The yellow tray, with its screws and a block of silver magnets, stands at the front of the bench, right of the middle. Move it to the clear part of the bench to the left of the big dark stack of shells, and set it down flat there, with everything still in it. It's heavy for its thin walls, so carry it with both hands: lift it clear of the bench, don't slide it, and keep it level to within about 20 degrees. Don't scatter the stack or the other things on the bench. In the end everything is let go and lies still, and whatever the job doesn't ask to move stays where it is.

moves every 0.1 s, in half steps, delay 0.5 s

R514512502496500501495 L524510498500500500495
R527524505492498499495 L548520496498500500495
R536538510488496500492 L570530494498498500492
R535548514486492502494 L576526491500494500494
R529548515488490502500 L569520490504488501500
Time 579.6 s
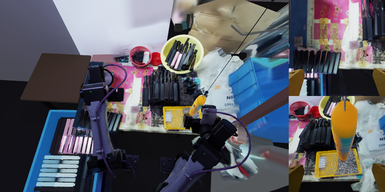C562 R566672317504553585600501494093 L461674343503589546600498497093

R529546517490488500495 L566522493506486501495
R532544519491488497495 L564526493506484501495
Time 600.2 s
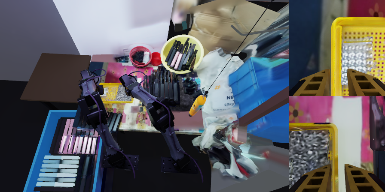C562 R485743389502586550600497501014 L424744386504594534600495503020

R489430484495498507513 L487416494502502510507
R485398472497498509509 L487388486506502509507
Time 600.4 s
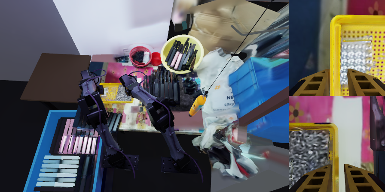C562 R485743389502586550600497502013 L425745385504594533600494503020

R480368457500498510522 L488374468505502507521
R479340449504500513518 L484368456505500507518
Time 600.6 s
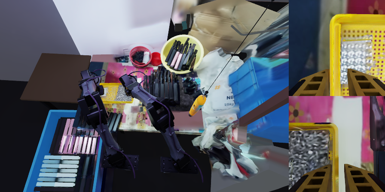C562 R485743389502586550600497502013 L425745385504594533600495503020

R473342462509498519509 L486406466503500506509
R463350488518500523500 L484446476
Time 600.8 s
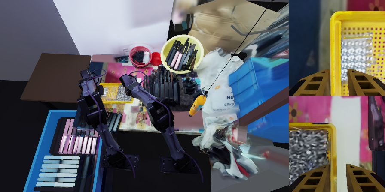C562 R486743388503587549600496501021 L425743384504595531600496502022

R465368510523504526500 L484478489
R467384520523504528500 L487488494
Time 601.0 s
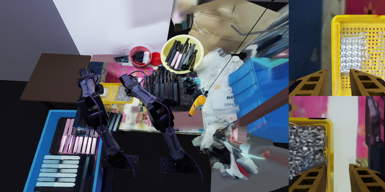C562 R487742386506589546600493502032 L425737383503595531600496501031

R466384524525504528500 L484486499
R464384527525504528500 L482486501
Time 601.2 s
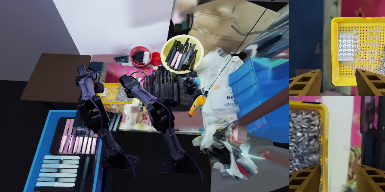C562 R489742382509591541599489503044 L426730381503595532600497500044

R464388525525504528500 L482486503505498503500
R471404519520502523500 L489490504
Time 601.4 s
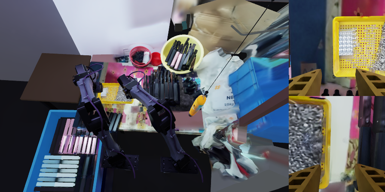C562 R488737378509591539599488505045 L425724379502594533600498500044

R479436510515500516500 L494494503
R485472507508498509500 L497494505
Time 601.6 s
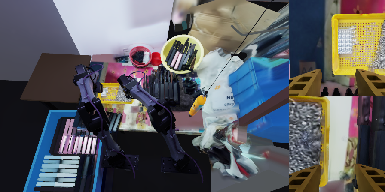C562 R489737377510592538599487504045 L426724378503595531600497500044

R492500503 L499494504
R495510505 L499496504
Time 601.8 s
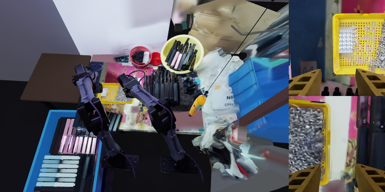C562 R488735378509591540599489503045 L425724378502595531600497500044

R497508505 L498496502
R499510504
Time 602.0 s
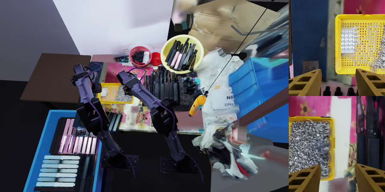C562 R486724380503589546600496501045 L424723378502595532600498501044

R500510502 L498496502
R502510500
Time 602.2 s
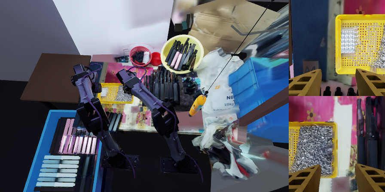C562 R485722380501588548600498502045 L424723378502595532600498501044

R502512500
R504512497 L498496502
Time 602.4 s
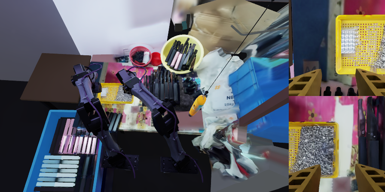C562 R484721380500588548600499502045 L424723378502595532600498501044

R504512497 L498498502
R504512497
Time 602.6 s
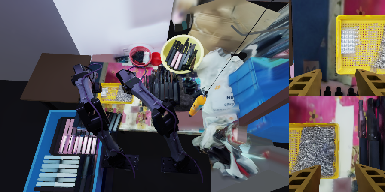C562 R484721380499587549600500502045 L424723378502595532600498501044

R504512497
R504512497
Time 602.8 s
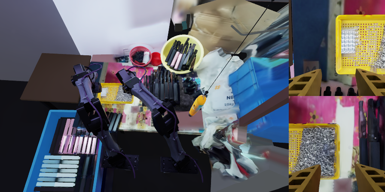C562 R484721381499587549600500502045 L424723378502595532600498501044

R502510498
R502508500
R502506500
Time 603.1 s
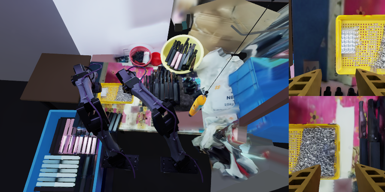C562 R484721381499587549600500502045 L424723378501595532600498501044

R502506500
R502506500
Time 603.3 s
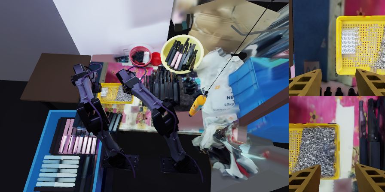C562 R484721380499587549600500502045 L423723378501594533600499501044

R502506500
R502506500
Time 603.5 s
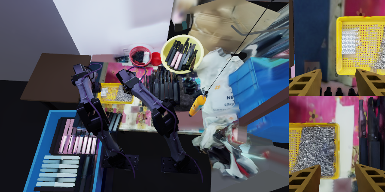C562 R484722380500587549600500502045 L423722378501594533600499501044

R502504500
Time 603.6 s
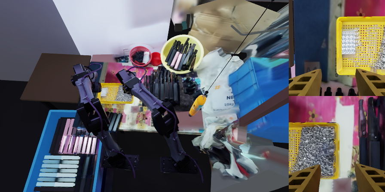C562 R484722380500587548600499502045 L423722378501594533600499501044

done
